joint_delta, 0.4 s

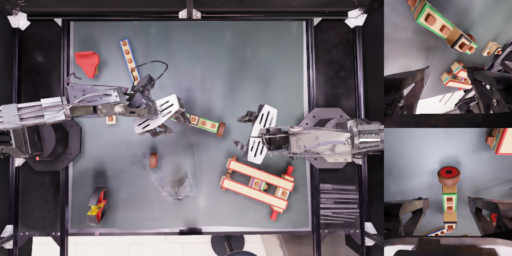R joints 3 -17 39 -11 47 -152, 21 -140 140, 11 36 -93, -95 32 1, 53. L joints 13 0 26 -32 36 -79, 34 32 145, -23 -54 -81, 40 -81 43, 54. Camera 0 -1 846, 4 -1 -100, -1 -100 1

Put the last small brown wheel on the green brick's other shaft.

R502506502499500502501 L478481493532518634501
